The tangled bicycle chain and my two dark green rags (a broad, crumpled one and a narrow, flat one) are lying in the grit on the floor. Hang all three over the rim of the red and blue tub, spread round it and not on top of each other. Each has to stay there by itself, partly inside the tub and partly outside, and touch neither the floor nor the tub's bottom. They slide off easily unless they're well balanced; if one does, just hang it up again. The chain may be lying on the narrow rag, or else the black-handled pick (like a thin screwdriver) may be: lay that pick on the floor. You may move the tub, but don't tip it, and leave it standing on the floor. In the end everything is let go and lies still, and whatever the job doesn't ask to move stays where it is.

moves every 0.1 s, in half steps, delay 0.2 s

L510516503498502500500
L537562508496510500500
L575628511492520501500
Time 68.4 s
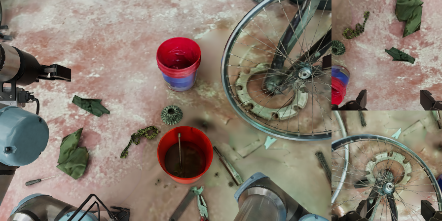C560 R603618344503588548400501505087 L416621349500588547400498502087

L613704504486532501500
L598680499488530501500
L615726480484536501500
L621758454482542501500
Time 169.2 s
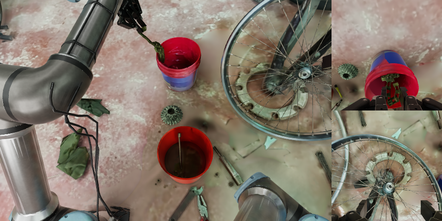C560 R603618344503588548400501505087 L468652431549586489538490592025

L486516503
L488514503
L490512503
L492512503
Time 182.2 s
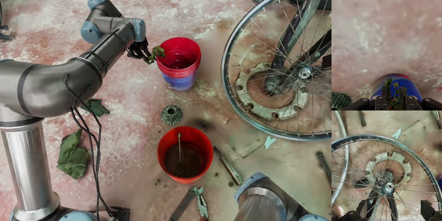C560 R603618344503588548400501505087 L468693431549586488539491592031

hold
hold
hold
hold
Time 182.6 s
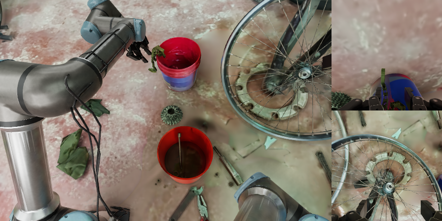C560 R603618344503588548400501505087 L468693431549586488539491592042

hold
hold
hold
hold
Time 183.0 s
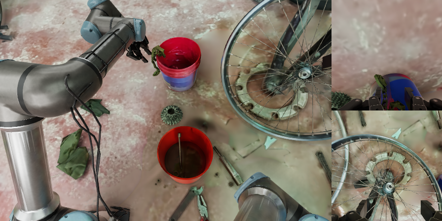C560 R603618344503588548400501505087 L468693431549586488539491592042

hold
L470470506
L441438510500498500500
L422400507496490502500
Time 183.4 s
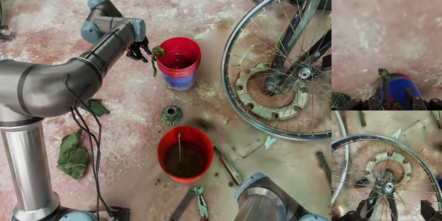C560 R603618344503588548400501505087 L468693431549586488539491592042

L414372504492484503500
L414354498488478503500
L417344494486474505500
L437380492490480503500
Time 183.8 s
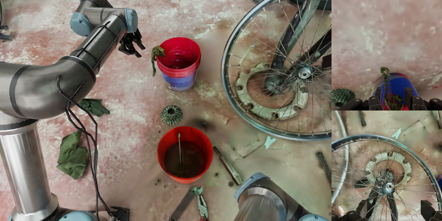C560 R603618344503588548400501505087 L460683432549587488536492593042

L457416493492486503500
L476452496496492502500
L488476497
L494490498
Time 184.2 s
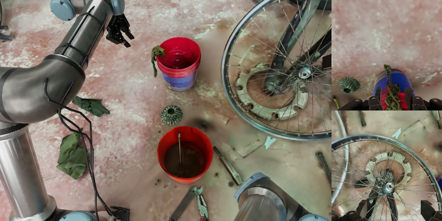C560 R603618344503588548400501505087 L452667432549587489528497596042

L496496500
hold
hold
hold
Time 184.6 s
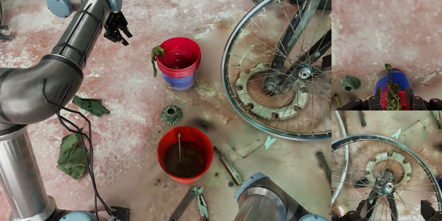C560 R603618344503588548400501505087 L451665431548587489527497596042

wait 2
L496504496
L481508485498496504500
L456516467499490508500
L426524443497482514500
L396534417495476520500
L370546388496468526500
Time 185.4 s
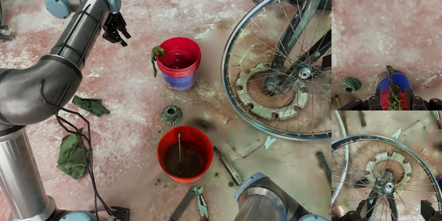C560 R603618344503588548400501505087 L449666430547588489525498597042

L348556362494462532500
L332566335494458536500
L323576310495454538500
L363560347496464530500
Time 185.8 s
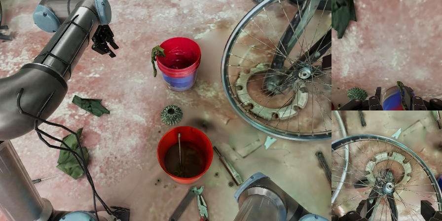C560 R603618344503588548400501505087 L434671418539592493513502599042

L362566331496462530500
L363572317496460532500
L358582293496456534500
L388566333498464528500
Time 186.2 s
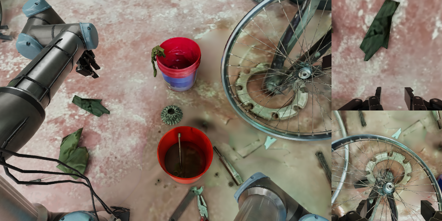C560 R603618344503588548400501505087 L415679398526596497496505600042

L392570325498464528500
L398572322500464526500
L401574316500464526500
L408572322500466526500
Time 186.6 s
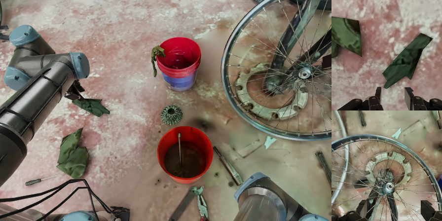C560 R603618344503588548400501505087 L400687376514599499479504598042

L423562345499470522500
L444548382499478516500
L465532422499486510500
L481520455500492506500
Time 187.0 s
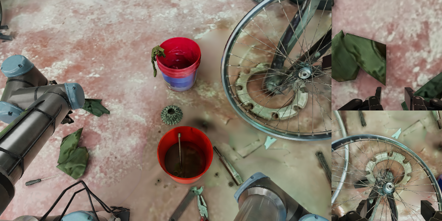C560 R603618344503588548400501505087 L389695355504600500465501594042

L490510477
L495506488
L498504494
L500502496
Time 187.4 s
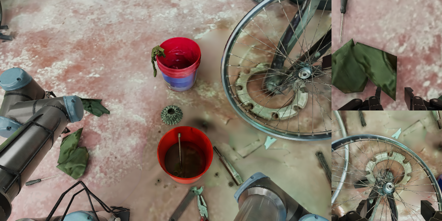C560 R603618344503588548400501505087 L386698348500600500461500592042

hold
hold
hold
hold
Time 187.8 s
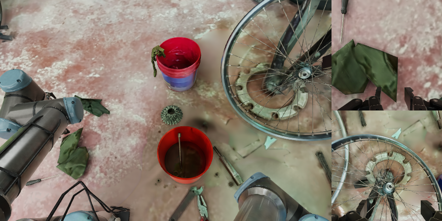C560 R603618344503588548400501505087 L386699348500600500461500592042

hold
L500526504
L498582506
L496636504
L496648500
L498618498
L498578496
L500544496
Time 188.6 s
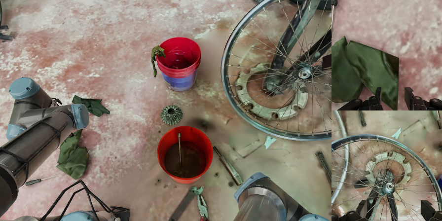C560 R603618344503588548400501505087 L385711348500600501461499592042

L500522496
L500510498
L500506498
hold
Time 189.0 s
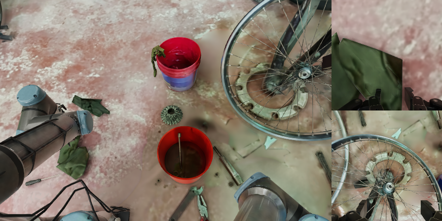C560 R603618344503588548400501505087 L385718348500600501461499592042

hold
hold
hold
hold
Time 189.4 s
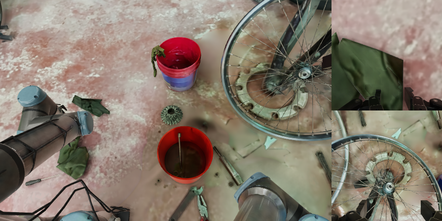C560 R603618344503588548400501505087 L385719348500600500461500592042

L500498500500500500460
L500498500500500500460
L500498500500500500460
hold
L500498502500500500465
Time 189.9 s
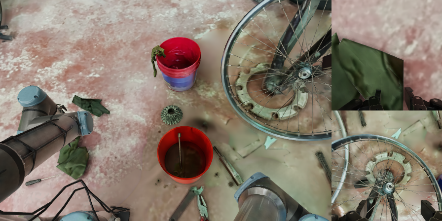C560 R603618344503588548400501505087 L385719348500600500461500592038

L500498502500500500479
L500500502500500500491
L500500502500500500491
L500500502500500500491
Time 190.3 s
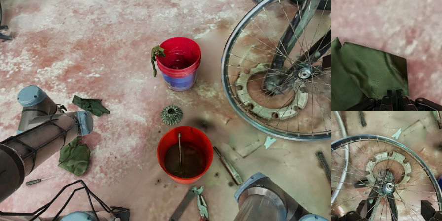C560 R603618344503588548400501505087 L385719348500600500461500592009

hold
hold
hold
hold
hold
hold
L500502498
hold
L500500500
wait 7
L500458500
L500416500
L500376502
L502348502
L514336505
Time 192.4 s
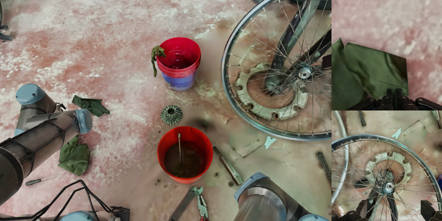C560 R603618344503588548400501505087 L385715348500600500461500592009

L526332506
L549338513
L567344518
L582350523
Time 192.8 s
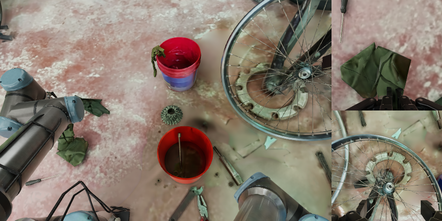C560 R603618344503588548400501505087 L387696348500600500461500592009

L592356526
L598358527
L602360529
L604360529
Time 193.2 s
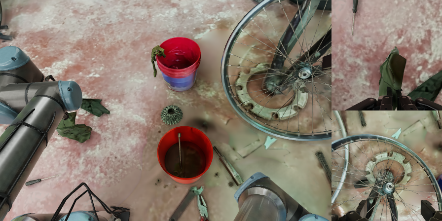C560 R603618344503588548400501505087 L396679351500600500461500592009

L606360529
L580394523
L555426514
L531458508
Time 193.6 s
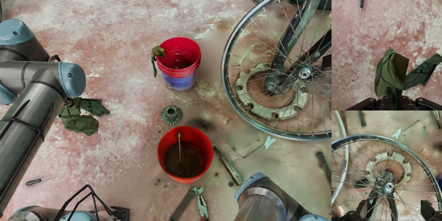C560 R603618344503588548400501505087 L408662355500600500461500592009

L516478503
L508488501
L504492502
L502496502
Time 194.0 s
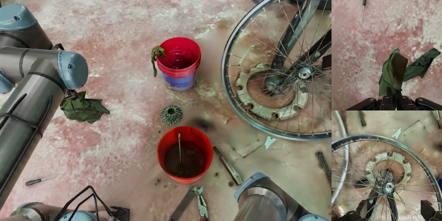C560 R603618344503588548400501505087 L413656356500600500461500592009

hold
hold
hold
hold
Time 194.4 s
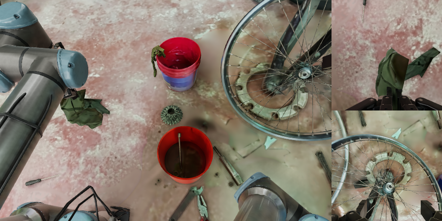C560 R603618344503588548400501505087 L414655356500600500461500592009

hold
hold
hold
hold
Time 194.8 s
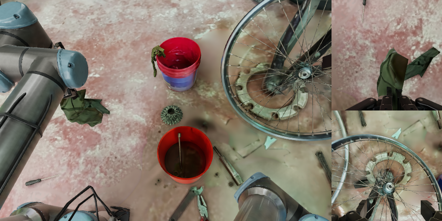C560 R603618344503588548400501505087 L414655356500600500461500592009

hold
hold
hold
hold
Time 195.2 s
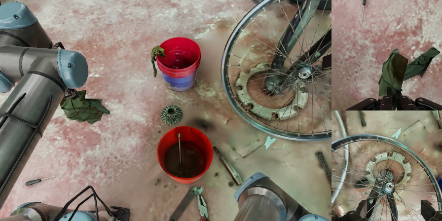C560 R603618344503588548400501505087 L413655356500600500461500592009

hold
hold
hold
hold
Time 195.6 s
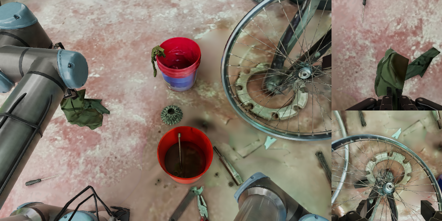C560 R603618344503588548400501505087 L413655356500600500461500592009

hold
hold
hold
hold
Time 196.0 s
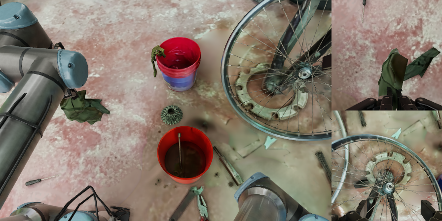C560 R603618344503588548400501505087 L413655356500600500461500592009

hold
hold
hold
hold
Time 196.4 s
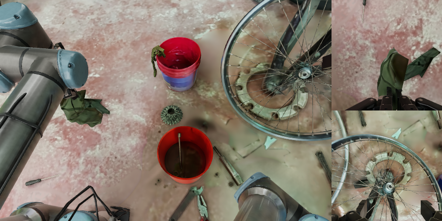C560 R603618344503588548400501505087 L413655356500600500461500592009

hold
hold
hold
hold
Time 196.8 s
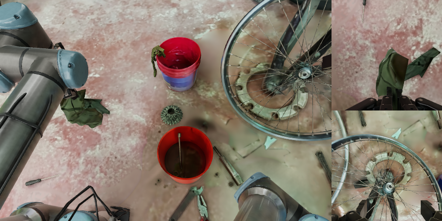C560 R603618344503588548400501505087 L413655356500600500461500592009

hold
hold
hold
hold
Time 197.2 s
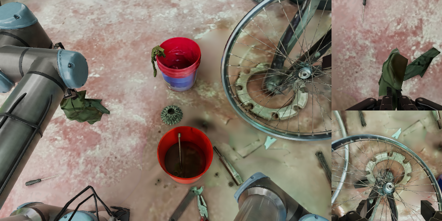C560 R603618344503588548400501505087 L413655356500600500461500592009

L515496513
L561488546
L632480591500498500491
L720474634
L696478615
L765482626500496500491
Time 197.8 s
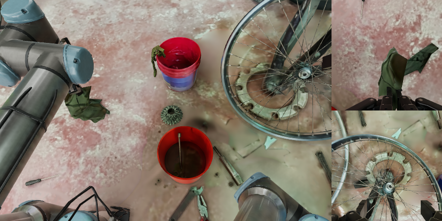C560 R603618344503588548400501505087 L420654361500600500460500592009

L706490588
L775494590500496500491
L713498562
L776504555500496500491
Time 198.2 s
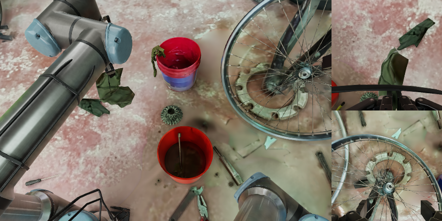C560 R603618344503588548400501505087 L448651376500600500459500591009

L713504536
L756510525
L761516510498496500491
L709514502
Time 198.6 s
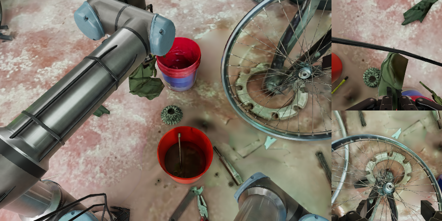C560 R603618344503588548400501505087 L477651384500600500458500591009

L672514496
L610510493
L566508496
L536504496
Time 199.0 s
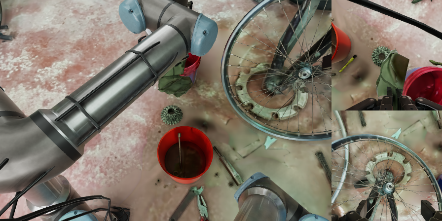C560 R603618344503588548400501505087 L503652385500600500457500590009

L518504499
L508502499
L504502500
hold
